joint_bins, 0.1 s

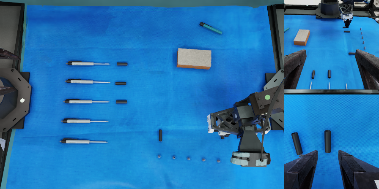R joints 16 -9 48 13 48 -82, -100 -234 50, -18 1 -98, 2 100 0, 26. L joints 1 -89 68 -3 25 1, -5 286 289, -2 -100 -6, -100 1 4, 63. Camera -167 20 769, 24 -1 -97, 0 -100 1

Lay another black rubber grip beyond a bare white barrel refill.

128 133 130 130 122 125 112 128 128 128 128 128 128 255
